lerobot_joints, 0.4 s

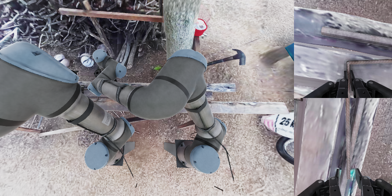R joints -32 -132 -79 -60 90 -44, 497 287 16, 0 0 -100, 98 20 0, 37. L joints -39 -108 -119 -43 90 40, 414 556 15, -1 0 -100, 18 -98 0, 9. Camera 76 9 754, 38 2 -93, 3 -100 -2
{"right_j1.pos": -32.3, "right_j2.pos": -131.6, "right_j3.pos": -78.9, "right_j4.pos": -59.5, "right_j5.pos": 90.2, "right_j6.pos": -44.1, "right_grip.pos": 42, "left_j1.pos": -38.8, "left_j2.pos": -107.7, "left_j3.pos": -119.0, "left_j4.pos": -43.5, "left_j5.pos": 90.3, "left_j6.pos": 40.5, "left_grip.pos": 10}

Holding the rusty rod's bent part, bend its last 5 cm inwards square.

{"right_j1.pos": -32.3, "right_j2.pos": -132.0, "right_j3.pos": -79.2, "right_j4.pos": -58.9, "right_j5.pos": 90.2, "right_j6.pos": -44.1, "right_grip.pos": 42, "left_j1.pos": -38.8, "left_j2.pos": -107.7, "left_j3.pos": -119.0, "left_j4.pos": -43.5, "left_j5.pos": 90.3, "left_j6.pos": 40.6, "left_grip.pos": 0}
